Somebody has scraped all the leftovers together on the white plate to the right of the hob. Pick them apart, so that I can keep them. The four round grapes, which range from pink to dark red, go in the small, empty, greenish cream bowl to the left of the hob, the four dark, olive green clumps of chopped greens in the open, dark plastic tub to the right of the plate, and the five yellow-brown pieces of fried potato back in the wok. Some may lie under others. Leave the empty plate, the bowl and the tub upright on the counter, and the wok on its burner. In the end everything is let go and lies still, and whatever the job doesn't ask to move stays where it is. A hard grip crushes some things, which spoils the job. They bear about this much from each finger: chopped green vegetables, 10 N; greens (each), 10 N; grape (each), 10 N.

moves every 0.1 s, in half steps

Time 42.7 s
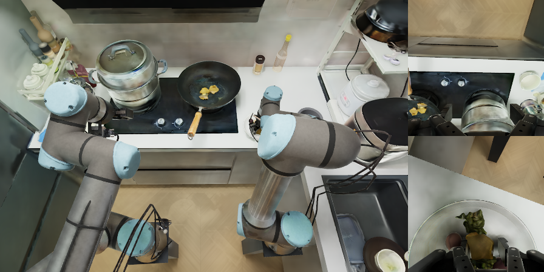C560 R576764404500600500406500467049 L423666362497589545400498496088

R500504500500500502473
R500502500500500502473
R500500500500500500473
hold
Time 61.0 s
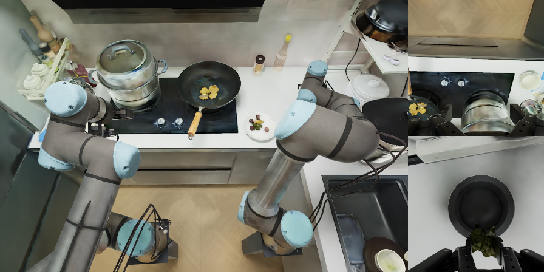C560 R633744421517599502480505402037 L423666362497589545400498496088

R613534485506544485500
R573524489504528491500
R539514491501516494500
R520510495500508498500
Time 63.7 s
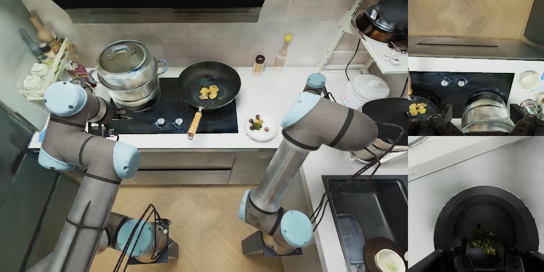C560 R642761421522597501466509406048 L423666362497589545400498496088

R480408499
R480396497504516499508
R486396497508530500508
R494412490511546499508
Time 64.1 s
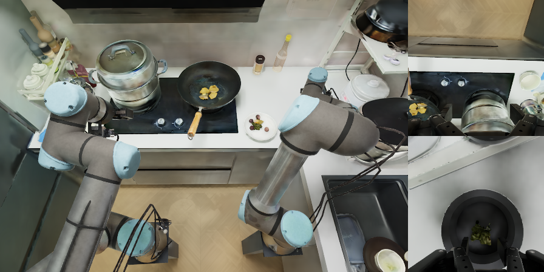C560 R640751421522598501461509408049 L423666362497589545400498496088

R501424486513554499508
R506432483515560500500
R509436480515562500500
R512440478516564500500
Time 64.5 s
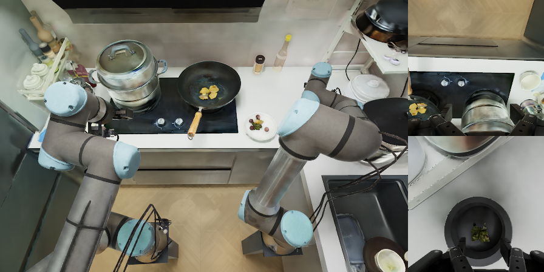C560 R640743419522597500441514421055 L423666362497589545400498496088

R512442476516564500500
R513442474516564500500
R513444474516564500500
R513444472516564502500
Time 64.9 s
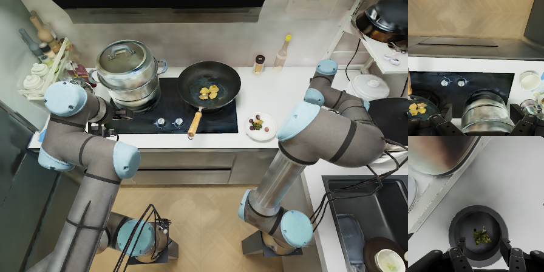C560 R642737416523597501422519440055 L423666362497589545400498496088

R513446472516566502500
R513446472516566502500
R513444472514566501500
R513444472515564500500
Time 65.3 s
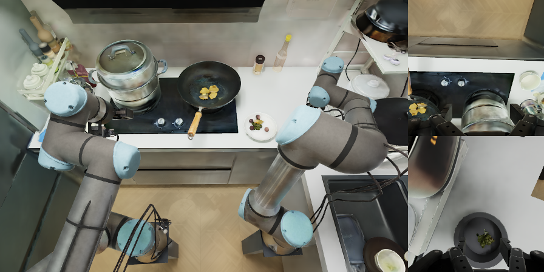C560 R644731412522598501409521465055 L423666362497589545400498496088

R513444472515564500500
R513444472516564500500
R513444472516564500500
R512456478513550499500
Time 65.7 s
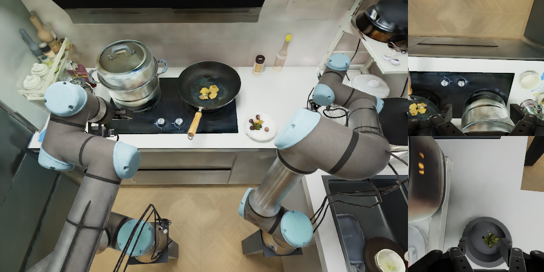C560 R645725409522597501403522491055 L423666362497589545400498496088

R508468485508534500500
R504480493506520500500
R503488497502510500500
R502492499
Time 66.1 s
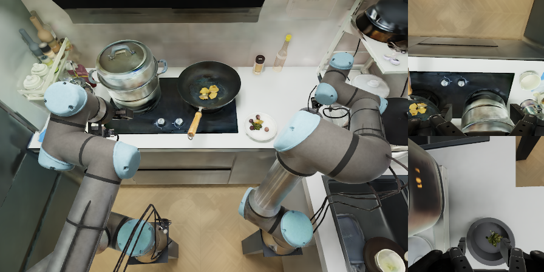C560 R646722407522597501403522503055 L423666362497589545400498496088

R500494500
R500494500
R500496502
hold
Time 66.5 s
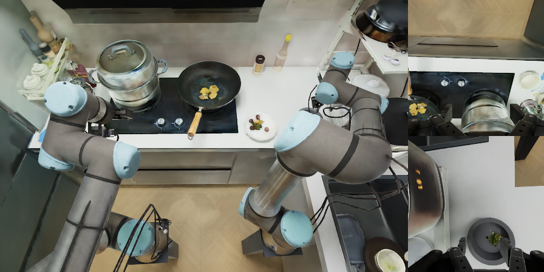C560 R646721407522598500403522504055 L423666362497589545400498496088

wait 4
L505500505
L518496519498500500500
L537494542495500497500
L565490570493502494500
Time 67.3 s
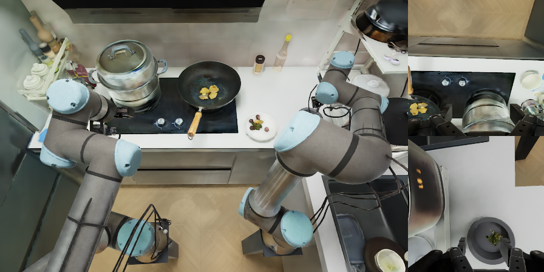C560 R646721408522597501403522504055 L425666364497589545400499496088

L597492600489502493500
L631496628486502490500
L666504651484504490500
L703518668480504489500
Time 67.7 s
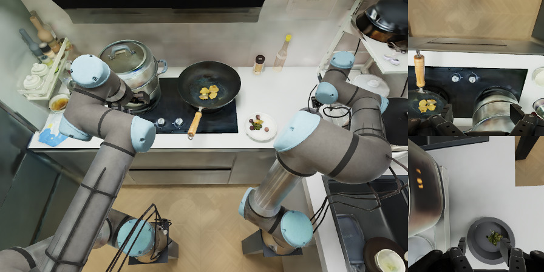C560 R646721408522598501403522504055 L439665378501592540400502497088

L666518634484502492500
L694534641481502493500
L724554645479502493500
L686548615485502494500
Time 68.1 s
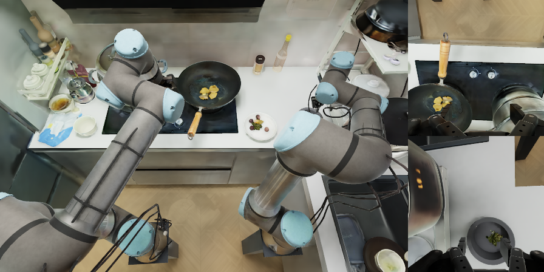C560 R646721408522598501403522504055 L462669396504595532400505498088

L725572622481502495500
L759598620478500497500
L713584595482500498500
L751612592480500497500
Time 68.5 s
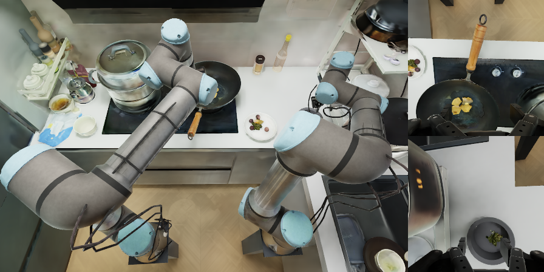C560 R646721408522598501403522504055 L489678410506597524400507498088

L686588563486500499500
L728618561484500500500
L673592541487500501500
L719628540485500500500
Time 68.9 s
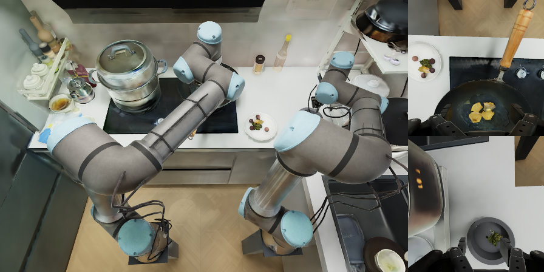C560 R646721408522598500403522504055 L514690417506598518400507497088

L752662530481500501500
L710638519485500502500
L733666507483500504500
L671624500487500503500
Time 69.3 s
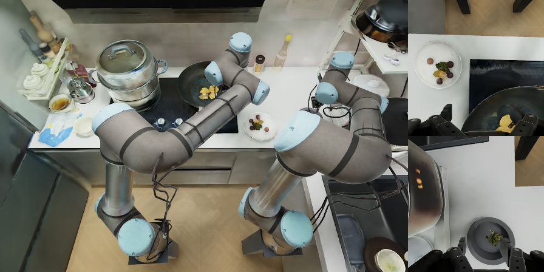C560 R646721408522598500403522504055 L541708420505599511400505497088

L691650488486500505500
L702672474486498505500
L663642475489498503500
L670656464488498505500
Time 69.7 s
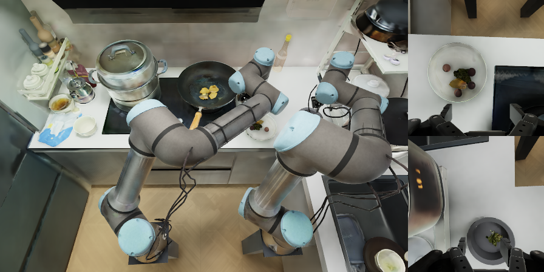C560 R646721408522598500403522504055 L563726419503600506400503496088

L662656456488498505500
L652656452488500505500
L633642453490500506500
L600610461493500504500
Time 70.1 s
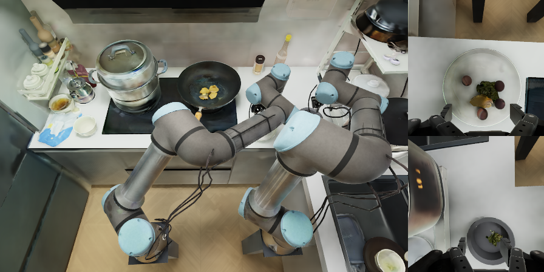C560 R646721408522598500403522504055 L580744413501600501400501496088

L566574473
L539544483
L521524491
L512512495
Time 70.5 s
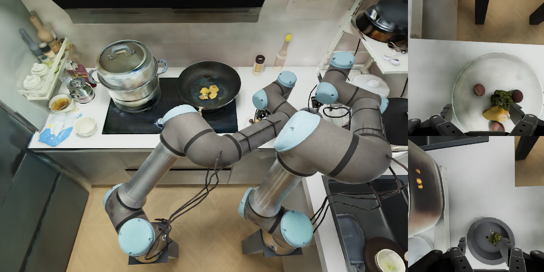C560 R646721408522598500403522504055 L586750411500600500400500496088

L505506497
L502502499
L502502499
hold
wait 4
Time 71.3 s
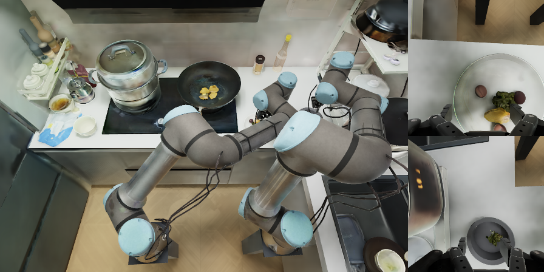C560 R646721408522598500403522504055 L587751411500600500400500496088

L496506493495500495460
L493512486492502490460
L490520481489502485460
L487522478486504480490
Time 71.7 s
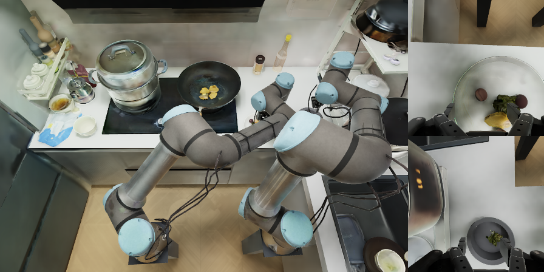C560 R646721408522598500403522504055 L587753409503600497400503496073

L491526479485504478460
L492530482485504478469
L495534486488504483484
L499536489493502488485
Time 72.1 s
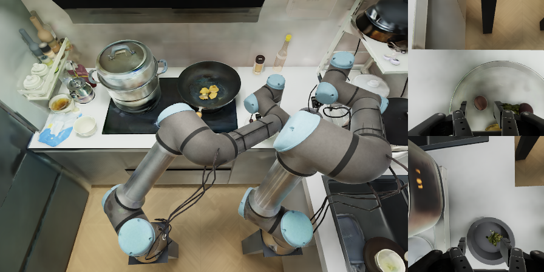C560 R646721408522598500403522504055 L586757407512599491401511497042

L500536492496502493488
L501540494499500498495
L501540496
L501536496
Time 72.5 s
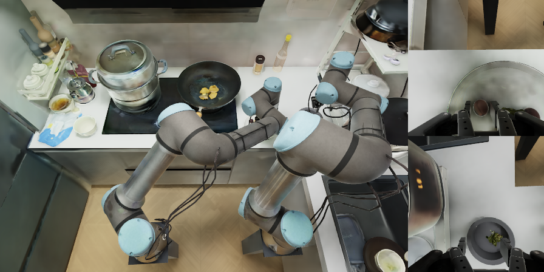C560 R646721408522598500403522504055 L586761406514599490401514498033

L501528496
L500520498
L500512498
L498508500
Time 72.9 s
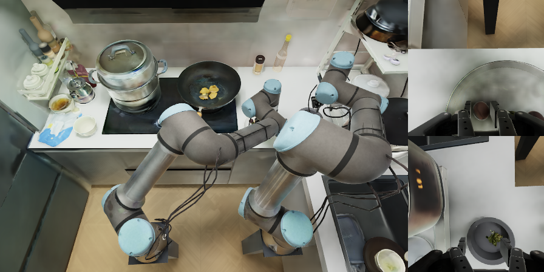C560 R646721408522598500403522504055 L587763406514599490401514497033

L498506500500500500489
L498504500500500500489
L500502500500500500489
L500500502
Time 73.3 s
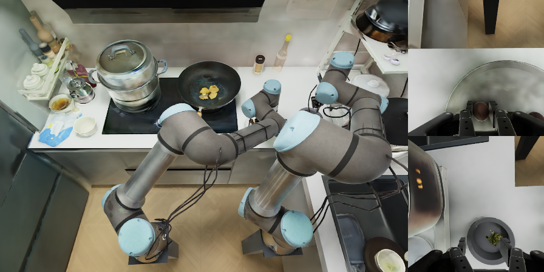C560 R646721408522598500403522504055 L587764406514599490401514497025

L499488504500500500493
L497476503
L497460503
L499446504
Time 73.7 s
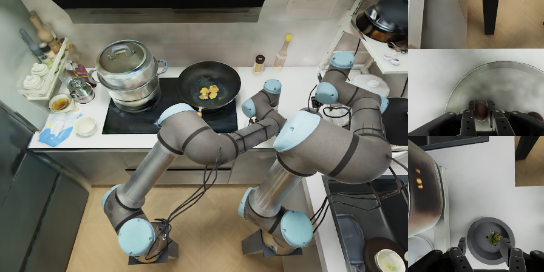C560 R646721408522598500403522504055 L586763406513599490401513497022

L491420502
L484404500
L464398495
L447398491
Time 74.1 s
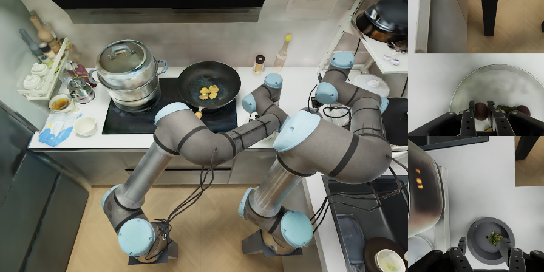C560 R646721408522598500403522504055 L584753406514599490401513497022

L414398483502500500500
L386400476506500501500
L365398470507500504500
L352398467509500504500
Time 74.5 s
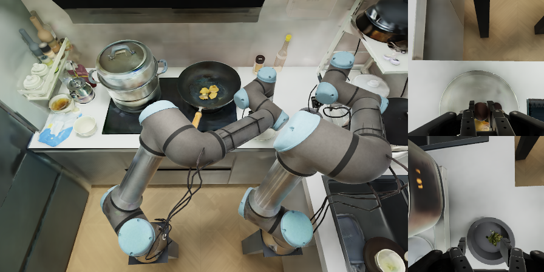C560 R646721408522598500403522504055 L572741403513599491401513498022

L385420475508500502500
L381420474508498502500
L377418473508498502500
L365410470509498504500
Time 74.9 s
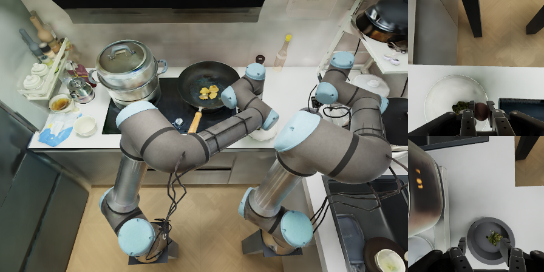C560 R646721408522598500403522504055 L558732400511599494401511497022

L354404467511498505500
L385424475507500504500
L381424474509500504500
L377420473509500504500
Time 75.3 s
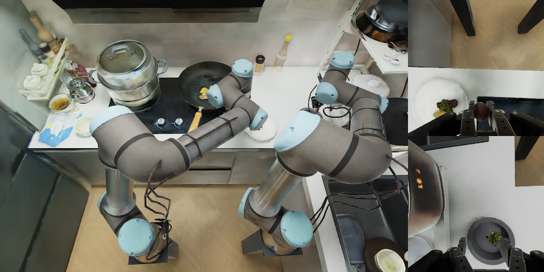C560 R646721408522598500403522504055 L542722396510600498400509497022

L363412470509498504500
L354406467509498504500
L385426473508498502500
L381424472508500502500
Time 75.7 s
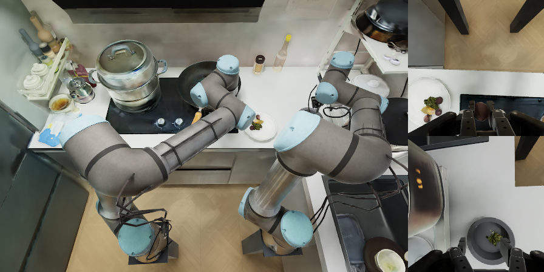C560 R646721408522598500403522504055 L527712393508600502400508497022

L377422471510500502500
L363412470509500504500
L352406467509498504500
L383426473507498504500
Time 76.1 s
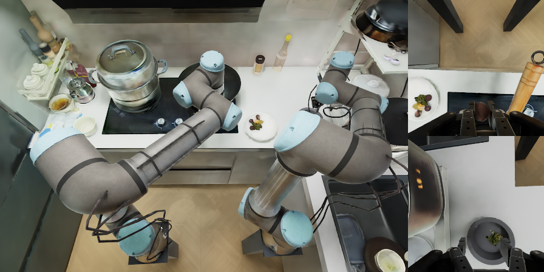C560 R646721408522598500403522504055 L511702390506600505400507497022

L381424472507498504500
L377422471509498504500
L363412470509500504500
L352406467511500505500
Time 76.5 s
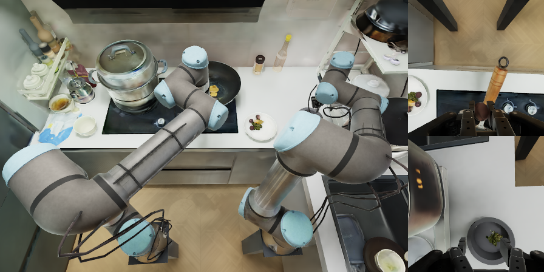C560 R646721408522598500403522504055 L497693386505599509400505497022

L383426473507500504500
L381424472507500504500
L377422471507498504500
L364414468509498504500
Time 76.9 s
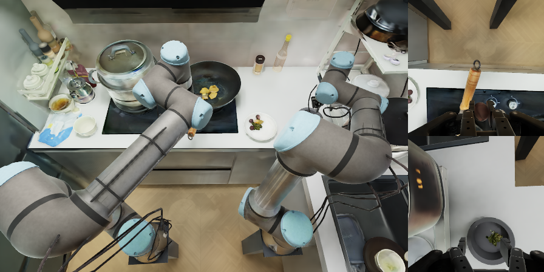C560 R646721408522598500403522504055 L482684383503599512400503497022

L354406466511498505500
L385424473510500502500
L382422470510500502500
L377418471510500502500
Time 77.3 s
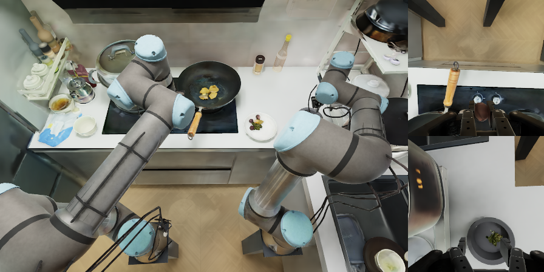C560 R646721408522598500403522504055 L466675380501599516400502496022

L364410468509498504500
L354404466509498504500
L386424471507498504500
L419446480506500501500
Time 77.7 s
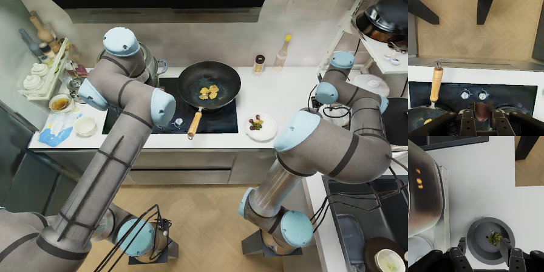C560 R646721408522598500403522504055 L451665376499598519400500496022

L454468486
L475482492
L489488495
L495492497
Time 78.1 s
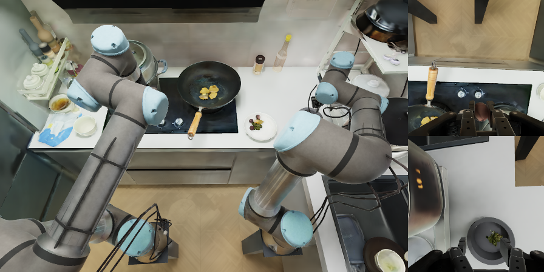C560 R646721408522598500403522504055 L446662375499598520400500496022

L499494498
hold
hold
hold
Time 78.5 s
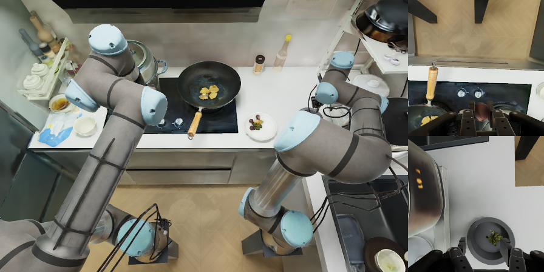C560 R646721408522598500403522504055 L446661375499598521400500496022

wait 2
L495508513
L476530546498498500500
L443564595
L393608646498496501500
L330658686496494499500
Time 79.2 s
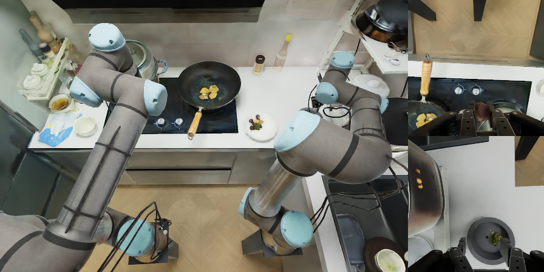C560 R646721408522598500403522504055 L441667385499598520400500495022

L348640656498494500500
L291678660498494500500
L334638613
L270682612498494500500
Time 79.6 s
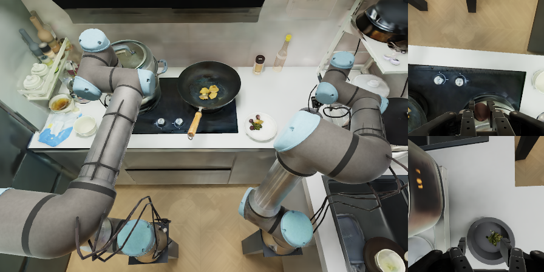C560 R646721408522598500403522504055 L420686404499598519400501493022

L318644578
L250692569499494498500
L303652546
L243694529500496498500
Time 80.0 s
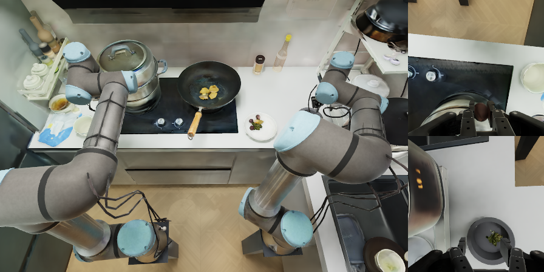C560 R646721408522598500403522504055 L394706413499598519400501490022

L303652513
L259686489502496500500
L317644483
L293664463502496500500
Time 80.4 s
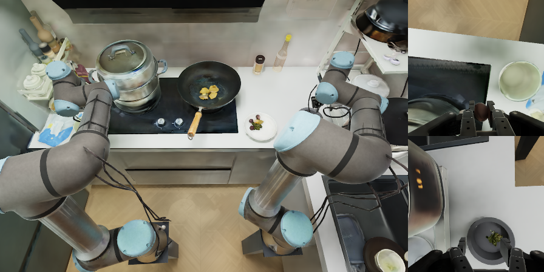C560 R646721408522598500403522504055 L368725414499598520401502489022

L298662450
L342628454
L375606456502498499500
L421568470
